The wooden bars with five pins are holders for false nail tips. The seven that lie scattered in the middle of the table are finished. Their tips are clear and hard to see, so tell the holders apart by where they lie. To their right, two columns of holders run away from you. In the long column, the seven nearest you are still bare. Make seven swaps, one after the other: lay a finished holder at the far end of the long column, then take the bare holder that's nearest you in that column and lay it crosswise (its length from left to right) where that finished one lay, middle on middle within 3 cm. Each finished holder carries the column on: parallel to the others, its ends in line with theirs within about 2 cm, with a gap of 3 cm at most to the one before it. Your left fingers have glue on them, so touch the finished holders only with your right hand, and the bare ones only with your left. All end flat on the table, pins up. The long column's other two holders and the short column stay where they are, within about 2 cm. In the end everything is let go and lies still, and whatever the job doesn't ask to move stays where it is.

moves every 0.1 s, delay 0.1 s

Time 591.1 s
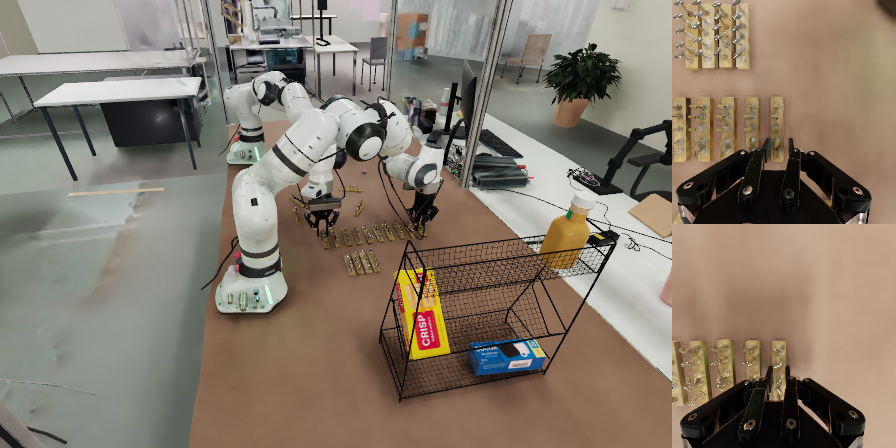C535 R589717555499600500598501520022e513587488 L491715541502599484402499481034e443614656

R501493500500501500513 L505506494
R500487499500501500506 L504505494
R499477499 L502503495499500499466
R496467498 L501500496499500499466
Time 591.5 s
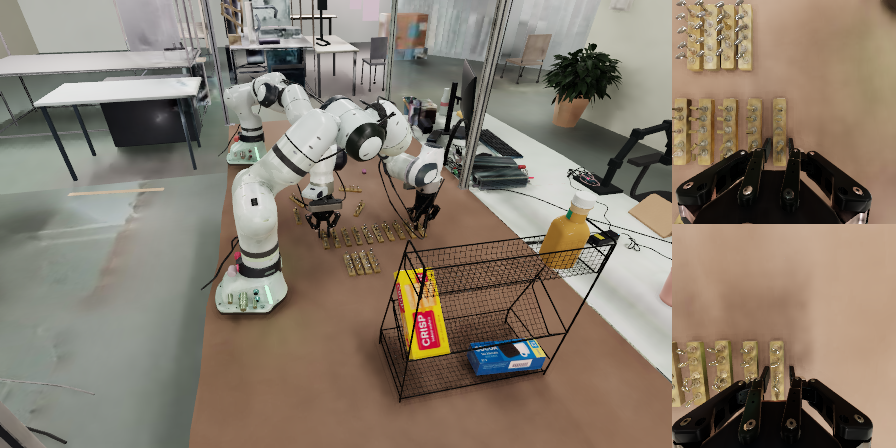C535 R590716555500600501598499520035e513587488 L492716540503599483402500480033e443615656

R494460497 L500499498500500500469
R490457496 L500499501500500500478
R487465494499501504500 L500494502500500500478
R486475493499501504500 L500488502501500500478
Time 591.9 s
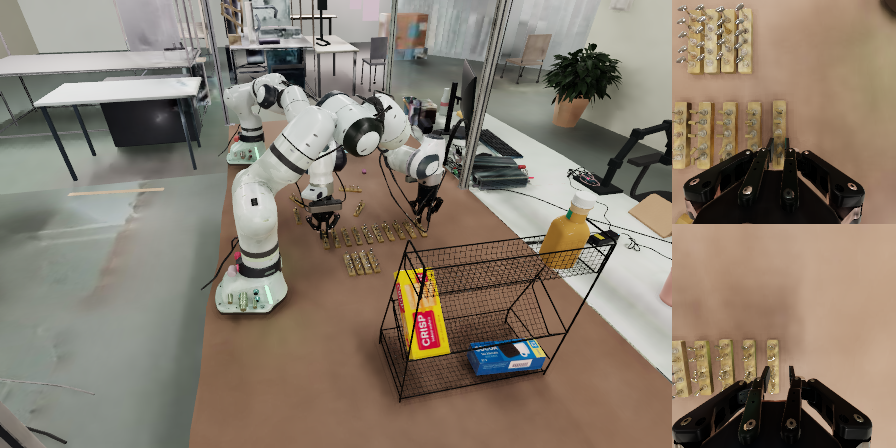C535 R593708556503600501598497520034e511584488 L493716539504598483402500480022e443616655

R484485494499501505511 L500476502
R482492495499500505511 L499465503
R475494504499496505509 L495458509
R468494513499492505500 L490455517
